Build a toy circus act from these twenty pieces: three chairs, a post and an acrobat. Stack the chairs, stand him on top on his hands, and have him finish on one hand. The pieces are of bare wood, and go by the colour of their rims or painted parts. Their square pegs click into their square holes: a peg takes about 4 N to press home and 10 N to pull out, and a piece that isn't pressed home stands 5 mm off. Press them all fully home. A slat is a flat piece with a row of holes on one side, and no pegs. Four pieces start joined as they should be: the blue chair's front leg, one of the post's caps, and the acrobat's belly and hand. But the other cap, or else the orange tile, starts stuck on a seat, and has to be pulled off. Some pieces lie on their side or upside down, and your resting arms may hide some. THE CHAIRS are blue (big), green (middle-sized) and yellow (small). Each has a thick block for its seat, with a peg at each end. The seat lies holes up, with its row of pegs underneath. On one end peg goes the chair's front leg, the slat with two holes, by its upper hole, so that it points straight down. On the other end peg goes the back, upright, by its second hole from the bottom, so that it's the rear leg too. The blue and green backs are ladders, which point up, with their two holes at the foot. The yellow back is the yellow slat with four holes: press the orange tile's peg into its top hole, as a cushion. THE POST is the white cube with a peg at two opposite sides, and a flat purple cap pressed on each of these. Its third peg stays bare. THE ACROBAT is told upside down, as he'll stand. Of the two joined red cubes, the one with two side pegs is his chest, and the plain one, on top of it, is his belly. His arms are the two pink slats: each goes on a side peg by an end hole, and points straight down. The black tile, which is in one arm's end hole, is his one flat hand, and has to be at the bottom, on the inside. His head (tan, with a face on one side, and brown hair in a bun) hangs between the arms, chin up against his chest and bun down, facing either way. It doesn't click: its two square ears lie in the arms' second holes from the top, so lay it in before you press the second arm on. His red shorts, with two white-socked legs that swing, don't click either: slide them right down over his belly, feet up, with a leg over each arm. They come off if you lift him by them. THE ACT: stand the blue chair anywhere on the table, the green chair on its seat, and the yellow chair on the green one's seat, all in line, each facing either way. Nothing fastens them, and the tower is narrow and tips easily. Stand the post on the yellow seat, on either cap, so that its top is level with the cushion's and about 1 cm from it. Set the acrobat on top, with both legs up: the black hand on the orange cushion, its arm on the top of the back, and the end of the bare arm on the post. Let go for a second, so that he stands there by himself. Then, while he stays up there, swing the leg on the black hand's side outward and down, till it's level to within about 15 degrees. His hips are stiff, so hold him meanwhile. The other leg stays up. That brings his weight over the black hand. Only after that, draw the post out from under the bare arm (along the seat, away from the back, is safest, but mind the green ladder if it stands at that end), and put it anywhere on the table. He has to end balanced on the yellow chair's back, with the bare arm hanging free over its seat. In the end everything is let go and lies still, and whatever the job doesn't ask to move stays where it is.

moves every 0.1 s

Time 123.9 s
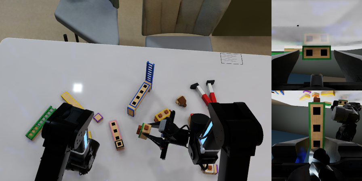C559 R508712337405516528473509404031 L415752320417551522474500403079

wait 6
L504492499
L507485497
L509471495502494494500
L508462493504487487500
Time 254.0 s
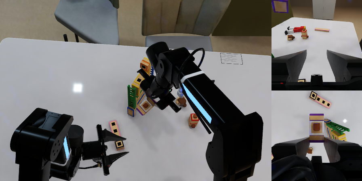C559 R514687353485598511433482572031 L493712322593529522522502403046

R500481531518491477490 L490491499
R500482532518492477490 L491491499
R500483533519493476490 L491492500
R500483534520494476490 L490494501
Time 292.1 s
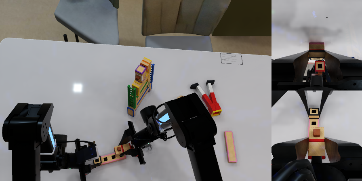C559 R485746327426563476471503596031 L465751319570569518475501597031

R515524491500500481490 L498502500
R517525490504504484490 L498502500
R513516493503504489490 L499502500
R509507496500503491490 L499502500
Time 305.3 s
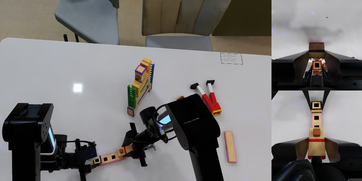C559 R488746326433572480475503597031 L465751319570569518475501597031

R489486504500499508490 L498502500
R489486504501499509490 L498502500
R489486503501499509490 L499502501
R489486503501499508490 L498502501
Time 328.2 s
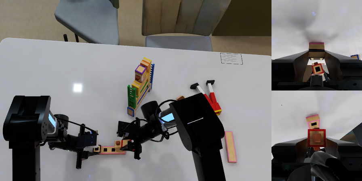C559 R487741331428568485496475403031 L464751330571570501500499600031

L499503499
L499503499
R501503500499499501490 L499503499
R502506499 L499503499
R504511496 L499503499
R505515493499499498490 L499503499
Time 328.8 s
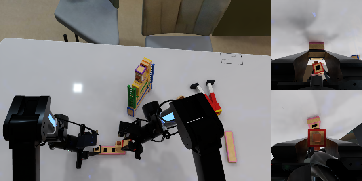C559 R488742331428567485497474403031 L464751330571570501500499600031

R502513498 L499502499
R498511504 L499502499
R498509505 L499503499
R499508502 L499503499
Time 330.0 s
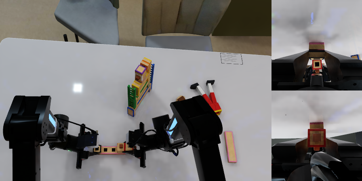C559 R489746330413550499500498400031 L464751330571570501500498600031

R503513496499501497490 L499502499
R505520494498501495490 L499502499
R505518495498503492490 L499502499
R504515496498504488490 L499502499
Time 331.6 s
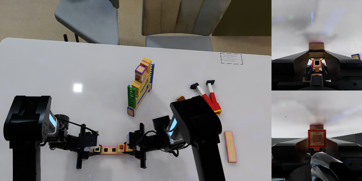C559 R489747330413550499501499400031 L465751330572570501501497600031

R499498500 L498502500
R499498500 L498502500
R499498500 L498502500
R498498499 L498502500
R498498499 L498502500
L498502500
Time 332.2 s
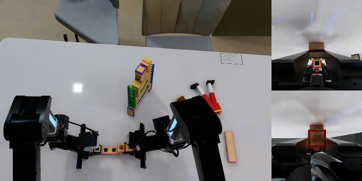C559 R489746330413550499500499400031 L465751330572570501501498600031

L498502500
L498502500
L498502500
L498502500
L498502500
R499499500500500500518 L498502500499499502518
R499499500500500500518 L498502500499499502518
R500500500500499500515 L499501499499499501514
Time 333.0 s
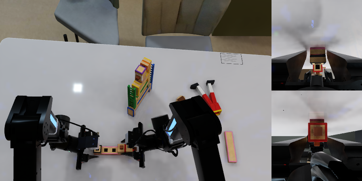C559 R487744330412547498501499400047 L464754330568574501501498600046

R504506501 L503493501500499496500
R505507499499501497500 L503493502500499496500
R504506499 L503493503501499496500
R503505500 L503494503501499497500
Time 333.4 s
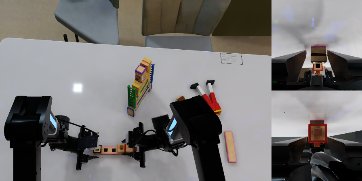C559 R488745330412548498501499400048 L464753329569572501500499600047

R502503500 L502496502
L501497502
hold
hold
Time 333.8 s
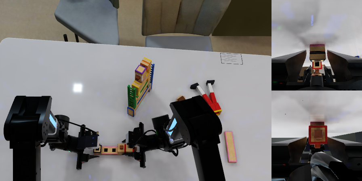C559 R488746330413549499501499400048 L464752330570571502500498600047

hold
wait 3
R505494500 L499499500
R511488500
R521482508495507495500 L498496500
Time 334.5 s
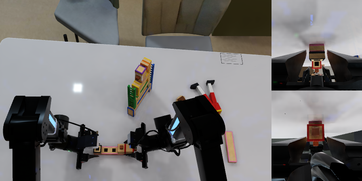C559 R491744330414551499499497400048 L464752330570571502499498600047

R529480515490514490500 L497494499
R531487519486520486533 L495493499
R529494519483524485533 L495493498
R526497518483526485519 L495493498
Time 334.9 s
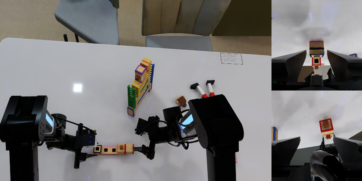C559 R502739337426566510473484405078 L462749330570571502499498600047

R526497521485528486500 L496493499
R526498522487530487500 L495493499
R525499522488531488500 L495493498
R524498522490532490500 L495493498
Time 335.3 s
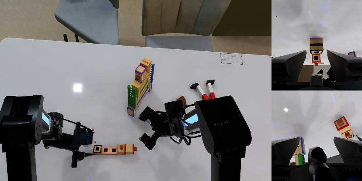C559 R512739345445581523437479425080 L461746330570571502499498600047

R524497523492532490500 L495493498
R524497523494533491500 L494494499
R524497523496534492500 L493494499
R524497523498534493500 L492496499
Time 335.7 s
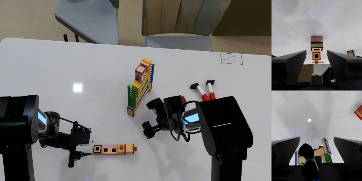C559 R520739352465588533413483454080 L459744330570571502499498600047

R524495523499534494500 L492498499
R524495523501535494500 L492499499
R524496522503535495500 L491500499
R524497522505535495500 L491500499
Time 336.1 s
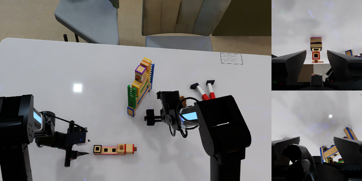C559 R528738360489590543401490494080 L455743330570571503499497600047

R524497522506535496500 L491501498
R525496523509535496500 L492502497
R525497522510535496500 L491503497
R526497522512534497500 L491503497
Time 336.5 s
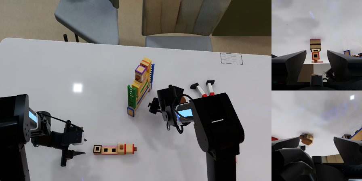C559 R538738369516585550408494540080 L452743331570571503499497600047

R525496522514534497500 L491502497
R526497522516533497500 L491502497
R527498522517533497500 L491503496
R524501520516527498500 L492503496
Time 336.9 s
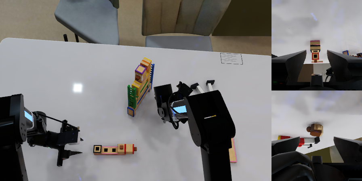C559 R546739377538576553430487570080 L449743331571571503499496600047

R522503517514523498500 L493503496
R516506512509514498500 L495503497
R510508508505507498500 L496504496
R505504505503503499500 L498504496
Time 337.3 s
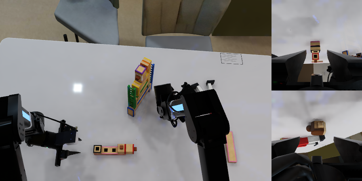C559 R551743381546571553440481578080 L447743331571571503499496600047

R504499503 L499504496
R503496502 L499503496
R503496502 L499503496
R502496502 L499503497
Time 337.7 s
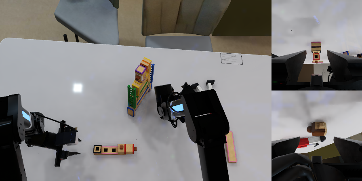C559 R551743381547571553441481578080 L447743330571571503499497600047

R502496503 L499502498
R502496502
R501498501
hold
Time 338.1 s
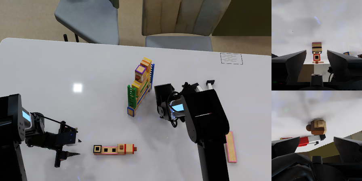C559 R551742381548570553442480579080 L447743330570571502500498600047

hold
hold
R502507503
R504513505
R505515503
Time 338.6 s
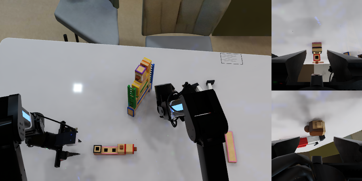C559 R552744383548569554442479579080 L447743330570571502500498600047

R504515501
R502512502
R501511502
R501511501
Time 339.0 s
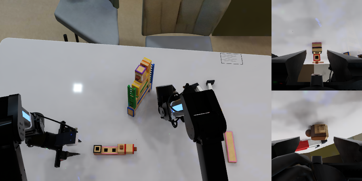C559 R554748384549569554443479579080 L447743330570571502500498600047

R500509501
R500509501
R500510501
R500510501
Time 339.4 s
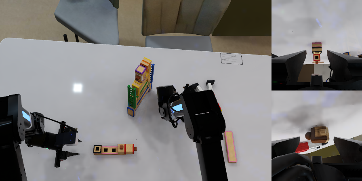C559 R554750385549569554443479579080 L447743330570571502500498600047

R499507500498499500460
R499505499498499500460
R499504498498499500460
R499505497498499500460
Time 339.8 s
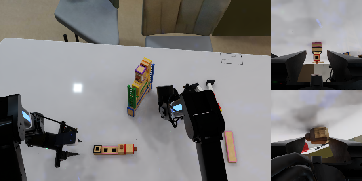C559 R554750385549568554443479579053 L447743330570571502500498600047

R499505497498499500460
R499505497498499500460
R499504498
R499504498
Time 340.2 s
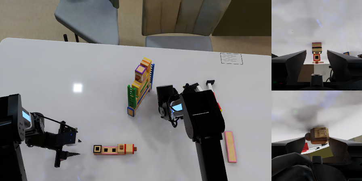C559 R554750385549568554443479579053 L447743330570571502500498600047

R499504498
R499504498
R499504498
R499504498
R499503498
R499503498
R499503498
R499502499
R499502499
R499502499
R499502499
R499502499
R499502499
R499502499
R499502499
R499502499
R499502499
R499493499 L502498500498500500507
R499485499 L504497500497499500507
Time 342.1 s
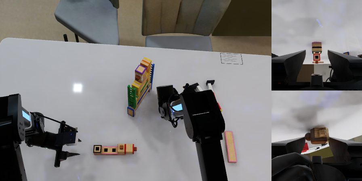C559 R554750385548569553442480579053 L447743330570571501499499600052

R490474492497489501490 L509493500493498500500
R483463487495480500490 L513489500490497500500
R477461490497473499490 L516485501488496500500
R474463495501470499490 L516484501487495500500
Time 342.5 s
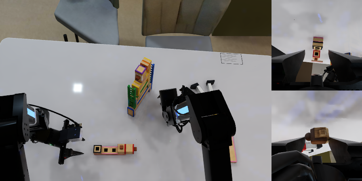C559 R548745376533578553426487565053 L451741330571571496497509600054

R473471492502468499490 L516484501487495500500
R473474491503468498490 L516484500487495500500
R474473494506468497490 L516484500488495501500
R474473494508467497490 L517483501488495501500
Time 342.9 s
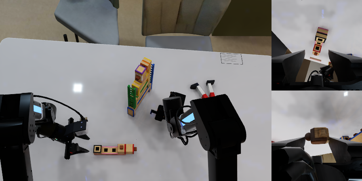C559 R537741364503582557403488523053 L457735330571570487491527596054

R474473494510467497490 L517483502488495501500
R474473495512467497490 L516483501487496501500
R474473495514468497490 L516483500487496501500
R474473495516468497490 L517484500487495502500
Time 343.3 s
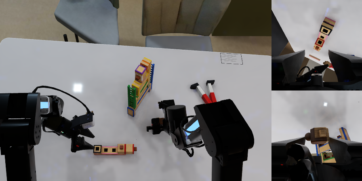C559 R527738355477579557403487479053 L463730331570568479486542589054

R474474495518468497490 L517484500487495502500
R474474495519469498490 L517483501488496502500
R474474495521469498490 L517482501488496502500
R474473495522470498490 L517483500488495503500
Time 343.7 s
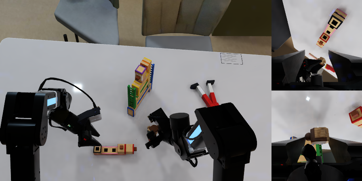C559 R518735347456572553418491444053 L468726331569567473481554582054

R474474494524471498490 L517483500488495503500
R473474493525471499490 L517483501488495503500
R473475493526471500490 L517483501488496503500
R474477491526472500490 L517484500487496504500
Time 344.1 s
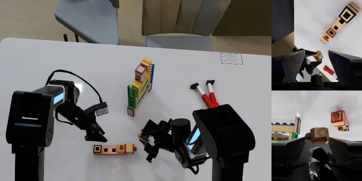C559 R509731339434560546446506416053 L473720332567566466474564573054

R474478490528473501490 L517486498487496504500
R474478490529474501490 L518486497487496504500
R474478490530475502490 L520488497487496504500
R474479489530475503490 L522490496488496504500
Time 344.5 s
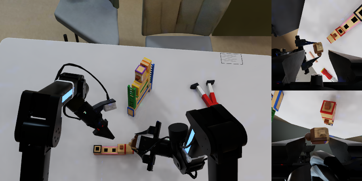C559 R498726329416544532482533407053 L480715331565563458467574559054

R478480492527480504490 L519498493491497503500
R482482495524484504490 L516504493495497501500
R487485500519490502490 L510505496
R491487503514494502490 L508504499
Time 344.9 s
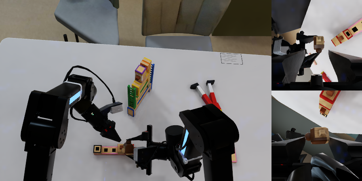C559 R493724324409535522498550413053 L485716329564562455464577553054

R495489506510498501490 L505501501
R498490508507501501490 L504500501
R499490509506502500490 L503499501
R499491509505502500490 L503498501
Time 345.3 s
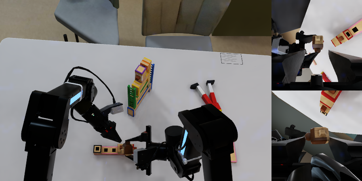C559 R492723324408533521500554416053 L485717329564562455463577553054

R499491509505502500490 L503498502
R499491509505502500490 L504498502
R499493508504502500490 L503498502
R500496505 L502499501
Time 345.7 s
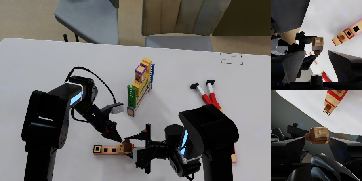C559 R492722325408532523499557418053 L486717329565561455464577553054

R500498503
hold
hold
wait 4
L505505497501501500500
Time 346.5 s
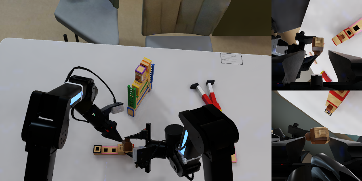C559 R492721326408532524499557418053 L486716329565562456464577553054

L509509495501502499500
L509509495501502499500
L507509495501501499500
L505509495501501500500
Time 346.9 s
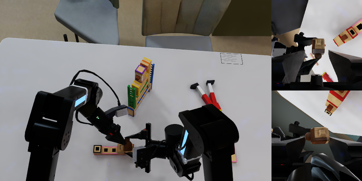C559 R492721326408532524499557418053 L490719327565562455466576556054

L505508496
L505507497501501499500
L502505498
L503505498
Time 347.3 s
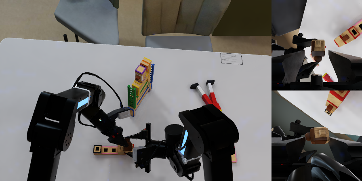C559 R492721326408532524499557418053 L491721326565562456467575557054

L503507497500501500500
L504507497
L502505497499501500460
L500504498499500500460
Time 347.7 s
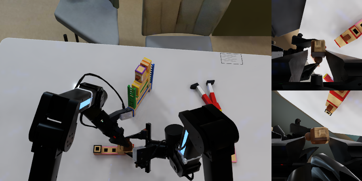C559 R492721326408531523499557418053 L493722326564562456468574559036

L499504498499500500460
L500502498499500500469
L500502498499500500469
L500502498499500500469
L500502498
L500501498
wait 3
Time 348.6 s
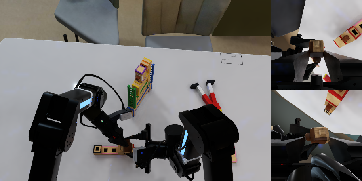C559 R492721325408532523499557418053 L492722326564562456468575558031

R500500500500500500516
R500500500500500500516
R500500500500500500513
R500500497
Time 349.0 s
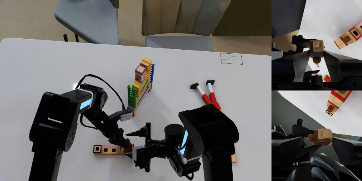C559 R492721326408532524498558418067 L493722325564562455468575558031

R500500497
R500500498
hold
hold
hold
